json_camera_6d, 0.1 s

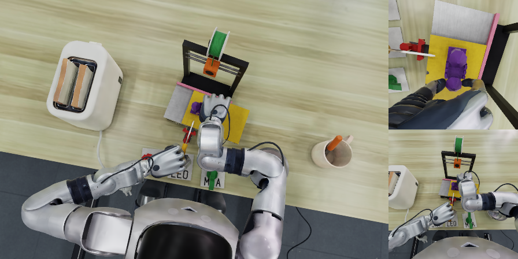R 42 -54 714, -11 9 99, 17 -98 11, 23, tips -4 77 133, -2 114 132, -11 81 86, -26 81 86, -39 85 77. L -39 79 711, 32 -16 93, 94 -11 -34, 18, tips 4 81 132, 2 114 133, 12 82 88, 27 82 88, 40 86 80. Camera 819, 2 -17 -98
{"right": {"position": [0.042, -0.054, 0.714], "rotation": [-0.979, -0.181, -0.090, 0.171, -0.979, 0.110], "gripper": 0.023, "thumb": [-0.004, 0.077, 0.133], "index": [-0.002, 0.114, 0.132], "middle": [-0.011, 0.081, 0.086], "ring": [-0.026, 0.081, 0.086], "little": [-0.039, 0.085, 0.077]}, "left": {"position": [-0.039, 0.079, 0.711], "rotation": [-0.153, -0.982, -0.114, 0.935, -0.106, -0.337], "gripper": 0.018, "thumb": [0.004, 0.081, 0.132], "index": [0.002, 0.114, 0.133], "middle": [0.012, 0.082, 0.088], "ring": [0.027, 0.082, 0.088], "little": [0.040, 0.086, 0.080]}}

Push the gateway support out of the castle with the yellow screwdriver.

{"right": {"position": [0.037, -0.050, 0.717], "rotation": [-0.978, -0.188, -0.090, 0.178, -0.978, 0.106], "gripper": 0.000, "thumb": [-0.004, 0.077, 0.133], "index": [-0.002, 0.114, 0.132], "middle": [-0.011, 0.081, 0.086], "ring": [-0.026, 0.081, 0.086], "little": [-0.039, 0.085, 0.077]}, "left": {"position": [-0.036, 0.082, 0.707], "rotation": [-0.152, -0.982, -0.109, 0.929, -0.105, -0.354], "gripper": 0.000, "thumb": [0.004, 0.080, 0.132], "index": [0.002, 0.114, 0.133], "middle": [0.012, 0.082, 0.088], "ring": [0.027, 0.082, 0.088], "little": [0.040, 0.086, 0.080]}}
